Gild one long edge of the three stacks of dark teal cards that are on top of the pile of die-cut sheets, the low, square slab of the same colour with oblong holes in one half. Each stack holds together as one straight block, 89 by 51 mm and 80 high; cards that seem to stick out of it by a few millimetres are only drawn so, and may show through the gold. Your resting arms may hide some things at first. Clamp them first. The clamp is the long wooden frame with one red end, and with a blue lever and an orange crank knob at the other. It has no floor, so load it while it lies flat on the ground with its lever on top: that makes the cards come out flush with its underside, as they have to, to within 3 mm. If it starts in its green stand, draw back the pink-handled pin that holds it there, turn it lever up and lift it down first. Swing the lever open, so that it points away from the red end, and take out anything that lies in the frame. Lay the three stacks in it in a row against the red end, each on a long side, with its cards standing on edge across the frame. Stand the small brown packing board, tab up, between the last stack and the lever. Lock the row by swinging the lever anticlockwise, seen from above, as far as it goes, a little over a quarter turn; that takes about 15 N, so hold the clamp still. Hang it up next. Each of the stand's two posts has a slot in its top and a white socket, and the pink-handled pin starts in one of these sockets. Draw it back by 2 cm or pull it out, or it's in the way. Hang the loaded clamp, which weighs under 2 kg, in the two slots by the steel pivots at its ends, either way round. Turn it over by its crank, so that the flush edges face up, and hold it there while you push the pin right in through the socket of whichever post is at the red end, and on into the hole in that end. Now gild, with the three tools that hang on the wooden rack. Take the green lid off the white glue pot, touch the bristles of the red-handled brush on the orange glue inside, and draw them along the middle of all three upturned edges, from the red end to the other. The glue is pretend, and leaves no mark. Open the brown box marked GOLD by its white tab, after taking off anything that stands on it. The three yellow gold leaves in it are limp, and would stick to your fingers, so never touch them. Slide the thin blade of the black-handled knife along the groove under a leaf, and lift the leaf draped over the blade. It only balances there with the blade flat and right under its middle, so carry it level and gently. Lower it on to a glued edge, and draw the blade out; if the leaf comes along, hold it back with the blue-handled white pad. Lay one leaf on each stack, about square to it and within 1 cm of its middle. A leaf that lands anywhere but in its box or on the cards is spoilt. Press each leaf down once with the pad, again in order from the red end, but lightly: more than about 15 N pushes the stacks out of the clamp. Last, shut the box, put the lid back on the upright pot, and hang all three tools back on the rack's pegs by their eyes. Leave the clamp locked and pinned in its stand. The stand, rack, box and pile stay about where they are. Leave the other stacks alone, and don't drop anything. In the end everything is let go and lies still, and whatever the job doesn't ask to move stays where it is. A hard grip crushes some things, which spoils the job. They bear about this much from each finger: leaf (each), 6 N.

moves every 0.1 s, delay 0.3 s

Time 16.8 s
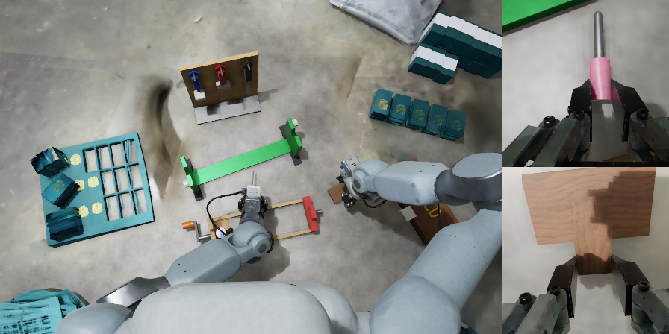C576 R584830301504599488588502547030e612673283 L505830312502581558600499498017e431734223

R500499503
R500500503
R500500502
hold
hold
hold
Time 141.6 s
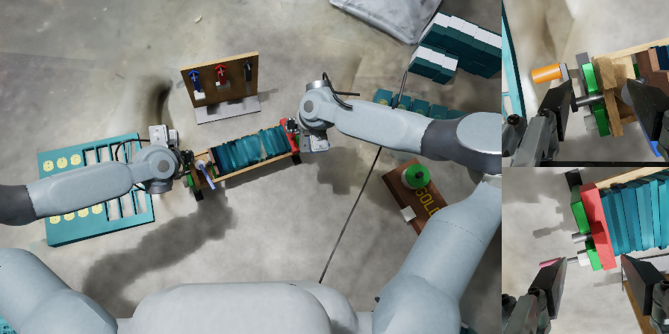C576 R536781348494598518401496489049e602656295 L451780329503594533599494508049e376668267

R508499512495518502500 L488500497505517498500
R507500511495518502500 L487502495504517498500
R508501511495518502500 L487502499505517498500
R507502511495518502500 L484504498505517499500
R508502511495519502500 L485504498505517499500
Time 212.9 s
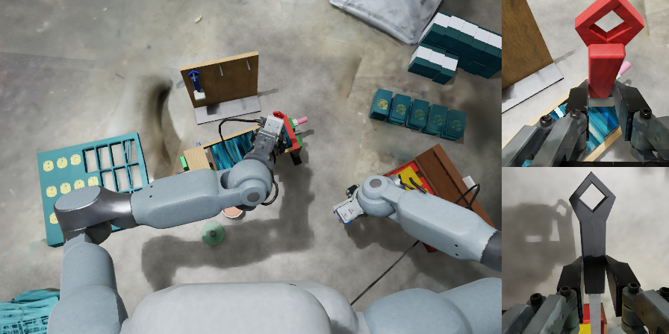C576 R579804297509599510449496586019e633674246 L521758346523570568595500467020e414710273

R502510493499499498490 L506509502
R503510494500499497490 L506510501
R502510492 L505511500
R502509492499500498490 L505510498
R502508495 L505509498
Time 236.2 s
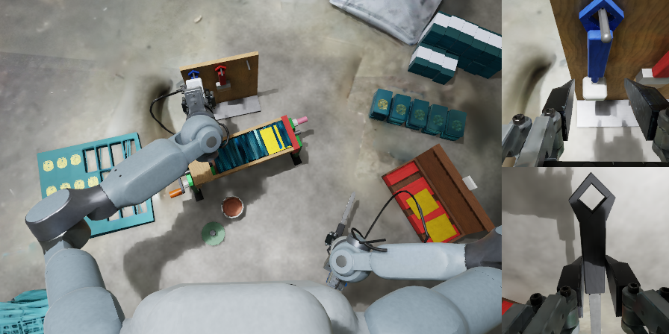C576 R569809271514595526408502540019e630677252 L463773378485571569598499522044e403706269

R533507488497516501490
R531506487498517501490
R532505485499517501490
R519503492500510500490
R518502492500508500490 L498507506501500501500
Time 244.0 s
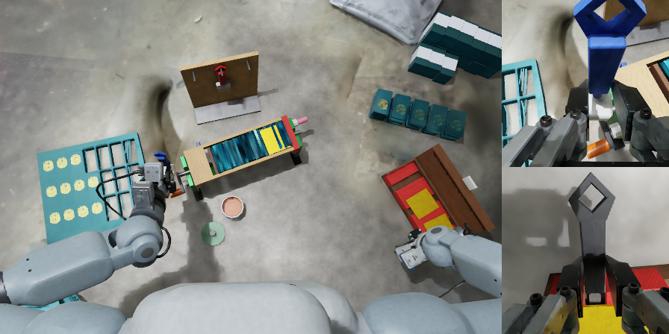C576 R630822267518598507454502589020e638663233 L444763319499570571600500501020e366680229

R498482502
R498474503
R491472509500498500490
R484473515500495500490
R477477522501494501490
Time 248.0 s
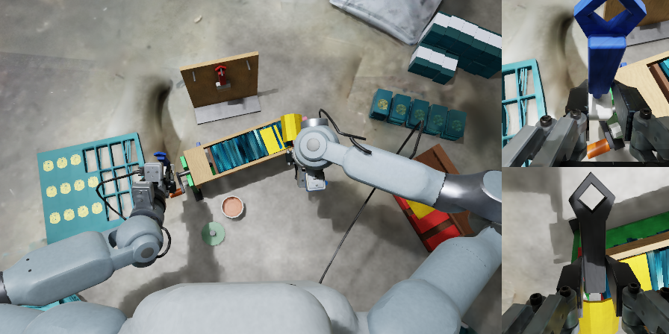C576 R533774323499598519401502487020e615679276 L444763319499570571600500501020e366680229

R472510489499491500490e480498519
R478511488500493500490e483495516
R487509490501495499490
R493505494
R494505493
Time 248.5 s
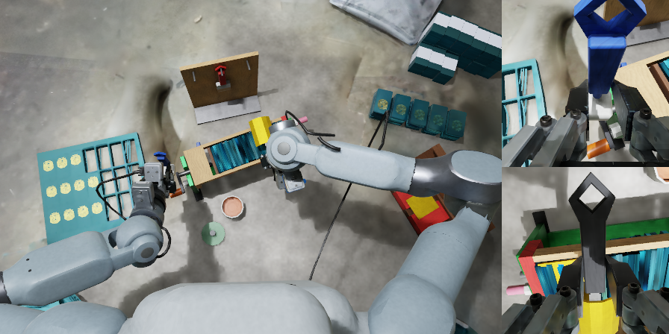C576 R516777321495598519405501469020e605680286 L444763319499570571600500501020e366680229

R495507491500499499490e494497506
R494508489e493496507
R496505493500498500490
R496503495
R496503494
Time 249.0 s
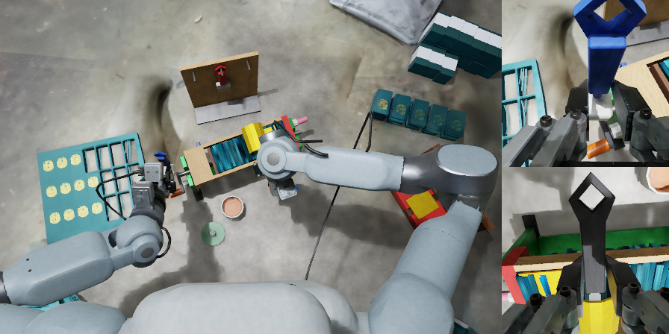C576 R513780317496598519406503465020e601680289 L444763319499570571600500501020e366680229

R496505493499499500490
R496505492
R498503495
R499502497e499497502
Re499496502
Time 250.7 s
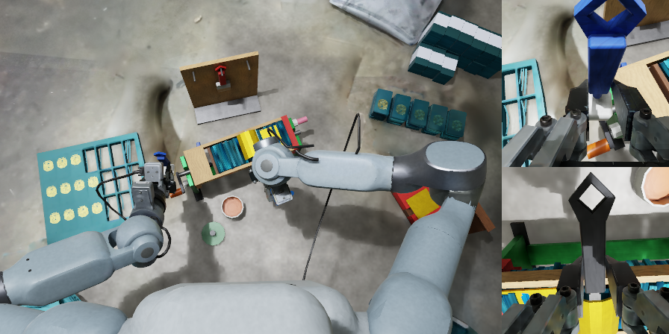C576 R510786314495598517407502463020e598681291 L444763319499570571600500501020e366680229

R507498486
R510499477499500500490e509494497
R511500471e510495496
R511499473499499499490
R511499474
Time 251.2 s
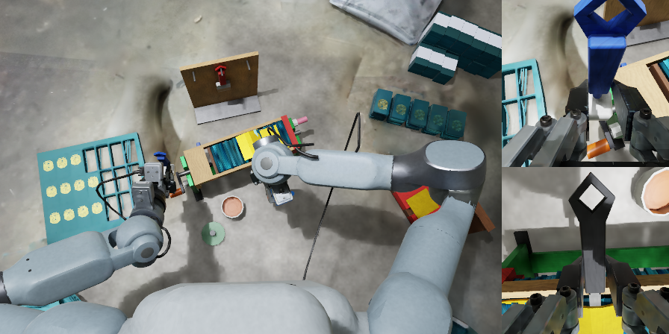C576 R512786311497599514407502463020e598681291 L444763319499570571600500501020e366680229

R510499472498500500490
R511500471
R511500472
R513500469499501499490
R515501467500502499490e511498491
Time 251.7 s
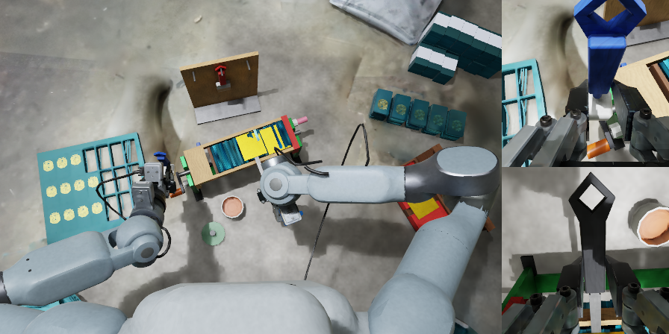C576 R517785298497599512407502463020e603679287 L444763319499570571600500501020e366680229

R518509473503507500490e513502487
R523517479506512500490
R526522480506515500490
R525524479505515501490
R525524481505515500490
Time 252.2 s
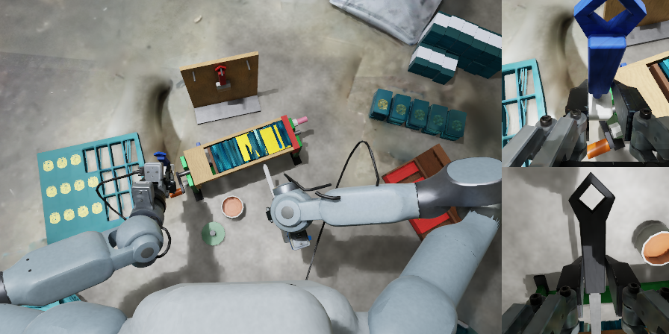C576 R523787287499599517404504472020e609680282 L444763319499570571600500501020e366680229

R525523481505515500490
R527523483504515500490
R529523484503515500490
R529521487502515500490e508506484
R529521487501515500490e509505483
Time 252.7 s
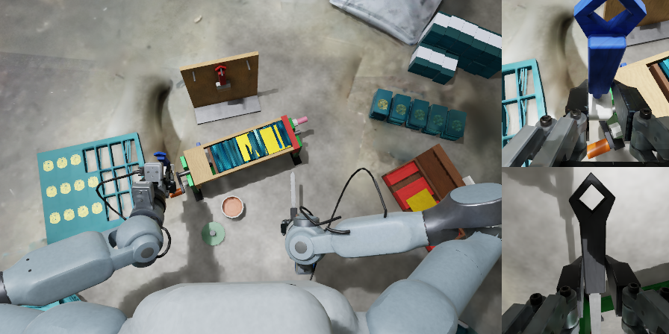C576 R535798280504596529400504500020e615687271 L444763319499570571600500501020e366680229

R531519490500515500490
R532518490498515500490
R532516494497515500490
R532514495497514500490e515496475
R534511497497515501490e517494473
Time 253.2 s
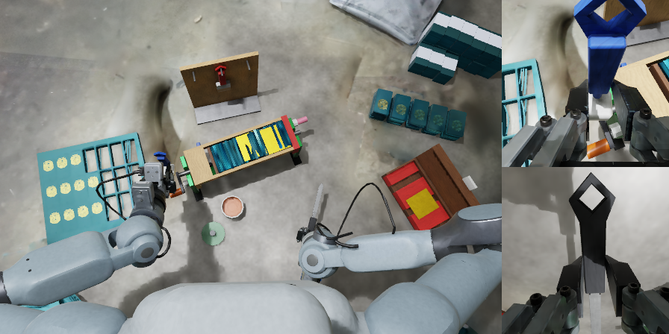C576 R548808275511595530404502527020e620689262 L444763319499570571600500501020e366680229

R535511495497516501490
R536508498498516501490
R535506497498516501490
R537504498498517501490
R536503499498517501490e513487478
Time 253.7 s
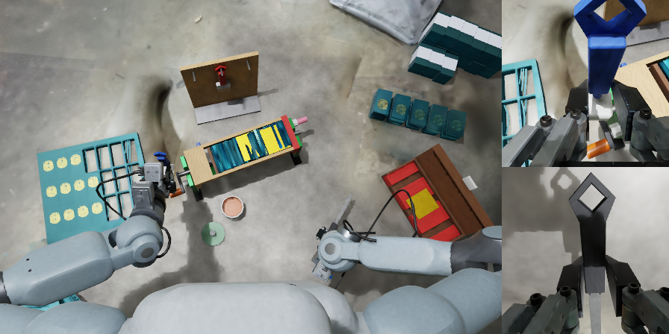C576 R564814272515597521415502552020e627685251 L444763319499570571600500501020e366680229

R534502500499515500490e511488479
R528501499499513501490
R523501498499510501490
R515500500500505500490
R511500499500504500490
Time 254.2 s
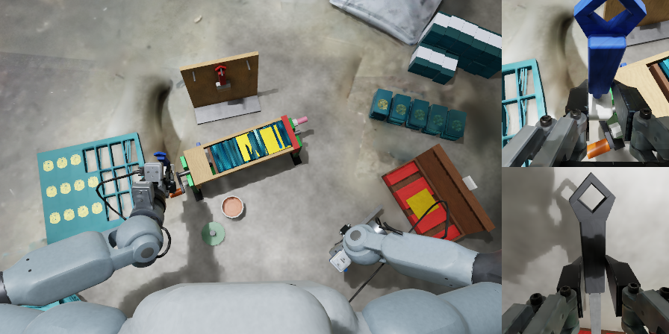C576 R580815271517598513433502574020e632679242 L444763319499570571600500501020e366680229

R510500498499506500490
R513500498499506500490
R511500499500504500490
R511501498500503500490
R509501498500504500490
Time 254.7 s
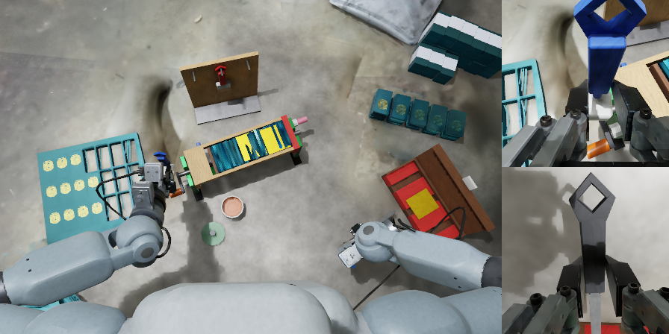C576 R587815271517598510442502582019e634675239 L444763319499570571600500501020e366680229

R509500499499504500490
R508500499499503500490e502499492
R506500500e501500493
R503500497
R501500497
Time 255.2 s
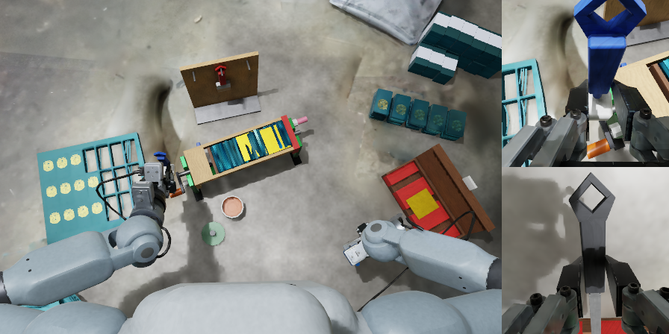C576 R591815271517598509448502585020e635673238 L444763319499570571600500501020e366680229

R501500498
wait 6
R502509502
R504517504500501500490
R509518506
R513515507
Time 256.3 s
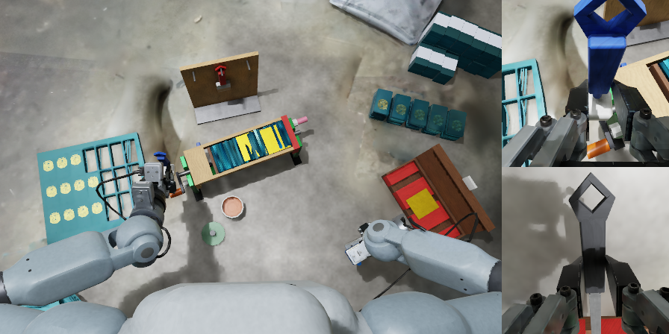C576 R592816271518598508448502586020e635674236 L444763319499570571600500501020e366680229

R519508511
R522503513
R526500517
R526499518
R525499518
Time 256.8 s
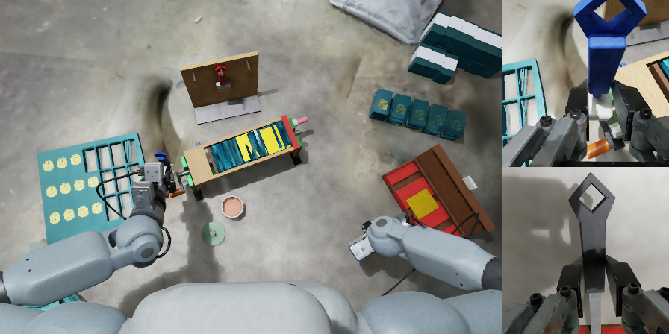C576 R597822273517598507449503586020e634676237 L444763319499570571600500501020e366680229

R525499518
R524499517
R521500514
R516500512
R509499508
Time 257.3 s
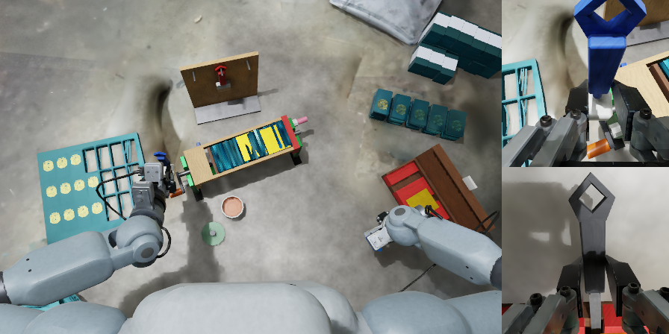C576 R609822280517598507449503586020e635674237 L444763319499570571600500501020e366680229

R508499507
R508500507
R509499508
R508499508
R507500507
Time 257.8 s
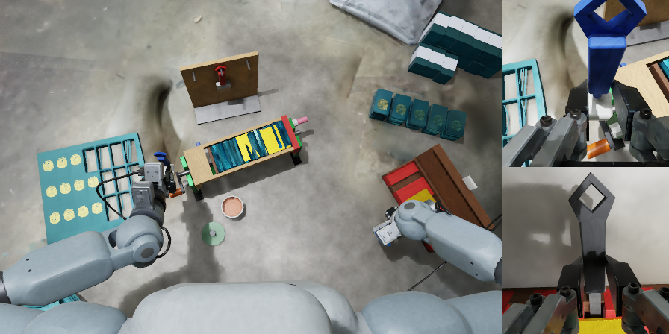C576 R615822283518598507449503586020e635673237 L444763319499570571600500501020e366680229

R508500507
R507499506
R504499505
R502499503
R500500503
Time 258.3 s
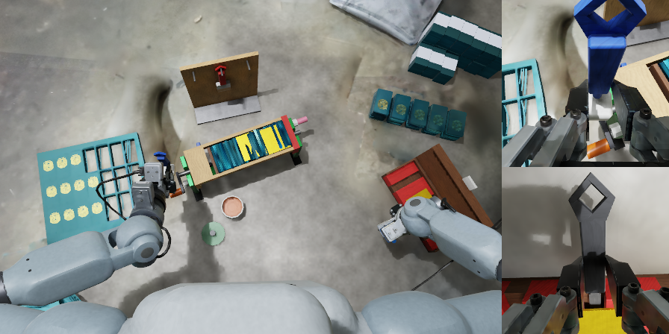C576 R618822285518598507449503586020e635672237 L444763319499570571600500501020e366680229

R500500503
R500500503
R499500503
R499500502
hold
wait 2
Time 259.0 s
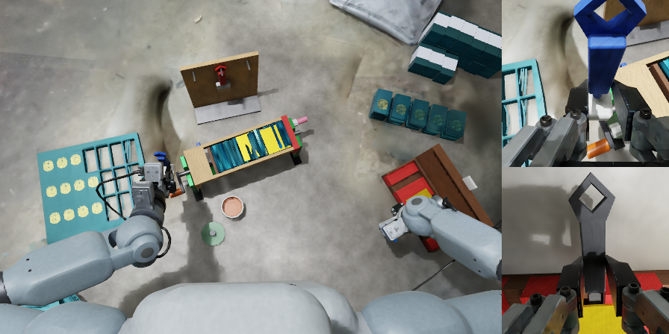C576 R619822286518598508449502586020e635672237 L444763319499570571600500501020e366680229

R499498499
R499497498500498500490
R499496499
R500496499
R499494500
R499491500
R498482500
R497474501
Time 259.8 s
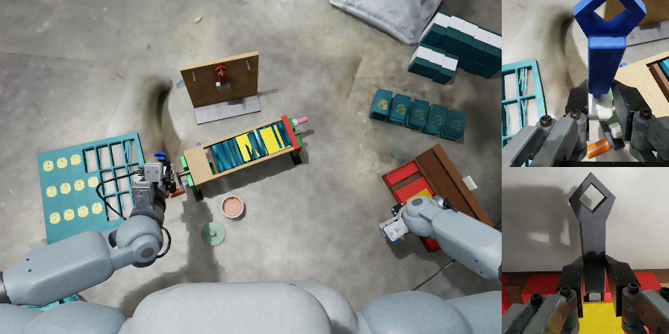C576 R619821286518598508448502585020e636671237 L444763319499570571600500501020e366680229

R490470503501497500490
R483470504501495500490
R474474503500493501490
R471476505500492501490
R468477505500491501490
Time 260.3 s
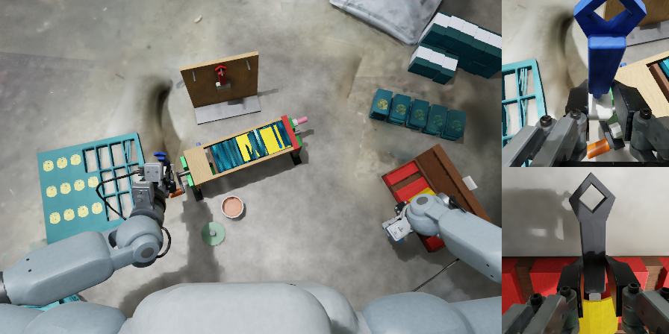C576 R617810286518598509446503584020e638664234 L444763319499570571600500501020e366680229

R469476505501491500490
R468478504501491500490
R468479504500491501490
R466481505500490501490
R465482506501490500490
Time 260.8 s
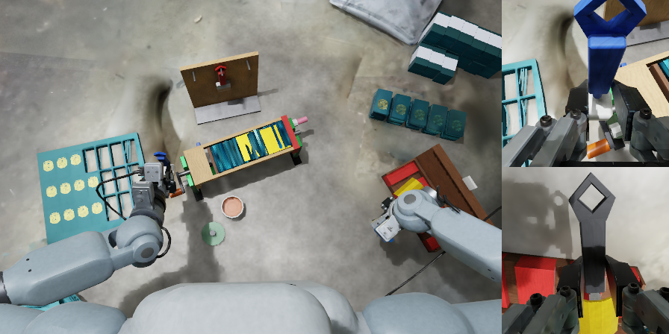C576 R603798288517598511434503575020e638661233 L444763319499570571600500501020e366680229

R464484505500490501490
R464485505500489501490
R465486507501489500490
R463487505500489501490
R463488505500489501490
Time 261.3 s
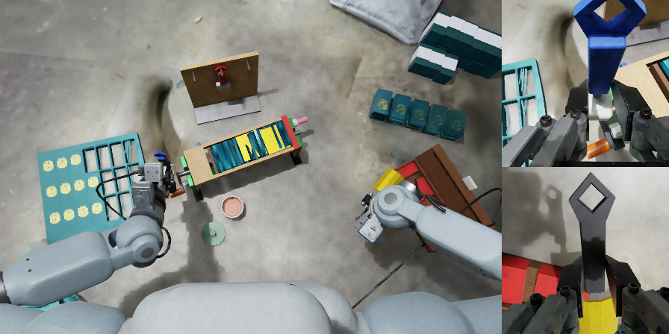C576 R588790291514598513422503563020e638663236 L444763319499570571600500501020e366680229

R464489506501490500490
R463490505500490500490
R463491505500489501490
R463491506501489501490
R464492505500489500490
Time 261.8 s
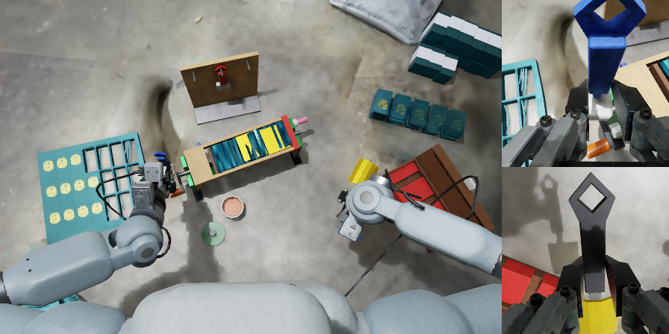C576 R570784294512598516412503547020e635670243 L444763319499570571600500501020e366680229

R463492504500489500490
R464492505501489500490
R465493504500489500490
R465493505500489501490
R465492506500489500490
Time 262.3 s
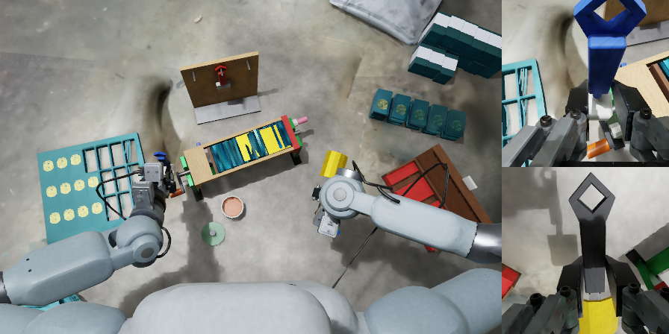C576 R552780297508598518404503529020e628679254 L444763319499570571600500501020e366680229

R466493505500489500490e479504531
R465493505500489500490e478499533
R468493506501489499490
R466492506501489500490
R466493505500490500490
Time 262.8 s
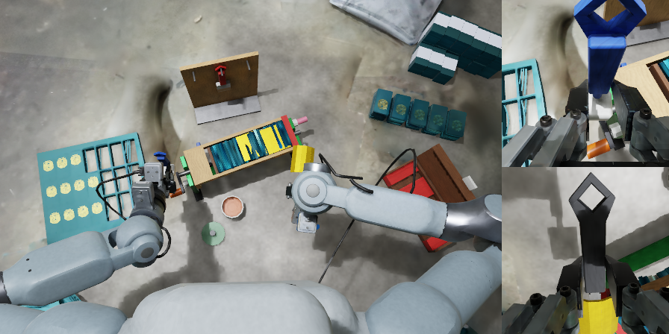C576 R534776299504598519400502509020e619685267 L444763319499570571600500501020e366680229

R466493506500490500490e472490534
R466494507500489500490e471483537
R468495509501489499490
R468497508501490499490
R467500506501489499490e467487527
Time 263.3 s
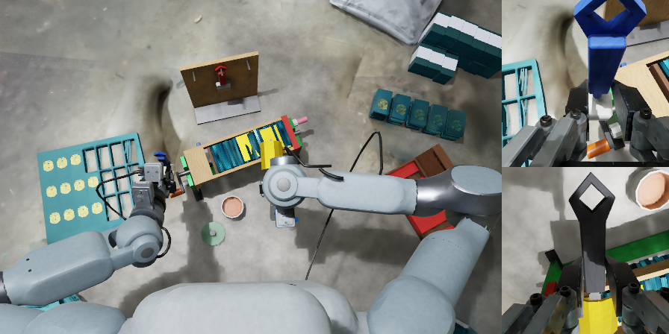C576 R516773302499598519400501490020e606685282 L444763319499570571600500501020e366680229

R467502506500489499490e466482528
R482501506501494499490
R486506506501496500490
R484511503500495500490e480490513
R482511502500494499490e477487515
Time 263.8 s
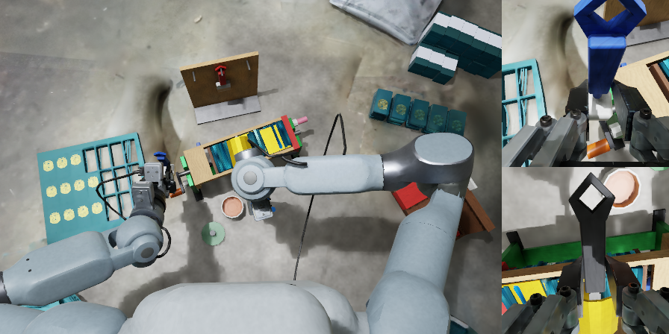C576 R499772305496598519404502472020e591680296 L444763319499570571600500501020e366680229

R493506505501497498490
R498508503
R499511501500499500490
R498512499e493495504
R499511498e493492505
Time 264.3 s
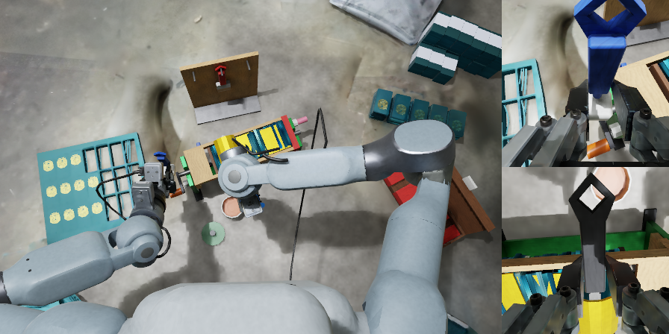C576 R492775307495598519406502465020e583676301 L444763319499570571600500501020e366680229

R500508501
R500508501500499499490
R499508500
R499508499
R500505499
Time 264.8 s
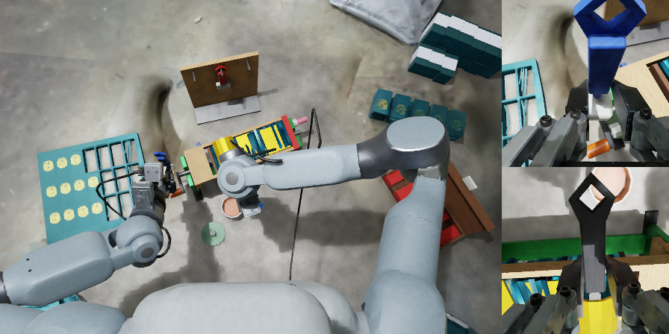C576 R491780307495598519407502464020e580676302 L444763319499570571600500501020e366680229

R501503499
R501502499
R501501498
R501501498
R501501498
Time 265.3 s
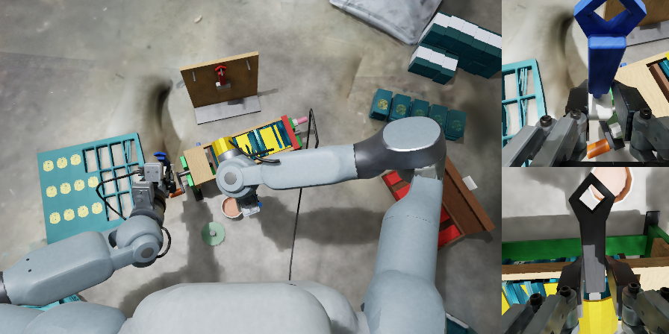C576 R491782308495598519407503463020e579676302 L444763319499570571600500501020e366680229

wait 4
R501507501
R501513502
R501511501499500500490
R500506501498500500490
R499504501496500499490
R499503501496500498490
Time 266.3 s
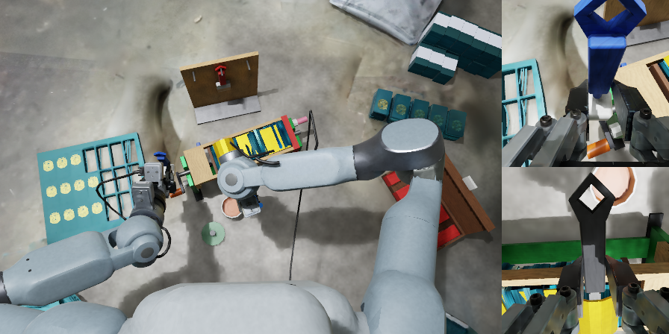C576 R491785308495598519407503463020e579678301 L444763319499570571600500501020e366680229

R499500499
R502498495498500500490
R506498485
R508498479
R509499473499500499490
